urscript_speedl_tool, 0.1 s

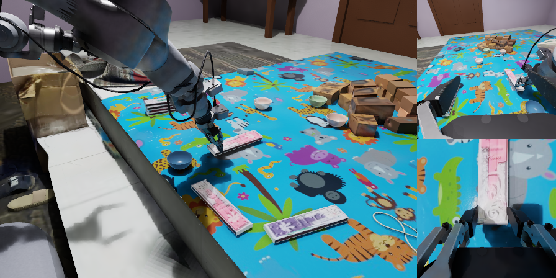R 28 502 836, 29 90 33, 55 13 -83, 48. L -248 210 898, 88 28 39, 40 0 -92, 100. Camera 530, 0 49 87, 100 0 0

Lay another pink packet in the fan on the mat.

speedl(in_tool([-0.008, 0.003, 0.018, 0.00, 0.00, 0.00]), a=5) # right
rq_move(229) # right
speedl(in_tool([0.000, 0.000, 0.000, 0.00, 0.00, 0.00]), a=5) # left
rq_move(0) # left
